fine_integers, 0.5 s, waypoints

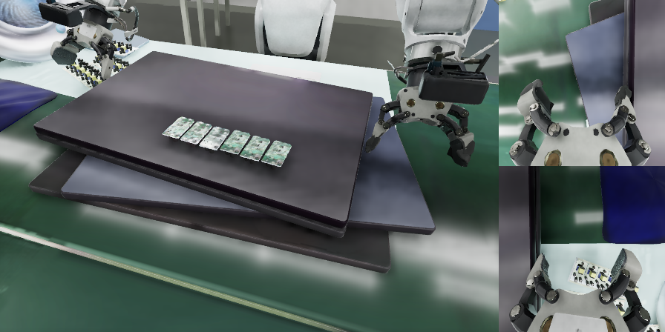R 452 -382 53, 65 -17 -74, -11 -99 13, 120. L 549 308 50, 67 2 -74, -10 -99 -13, 119. Camera 955 150 364, -70 -19 -68, -27 96 1
45172,-38229,5328,27876,-797,10575,12004,54903,30791,5050,-28477,2167,-11022,11941

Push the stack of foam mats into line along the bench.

46596,-36821,4548,27882,-788,10551,12020,53910,29427,4144,-28462,2122,-10994,12020
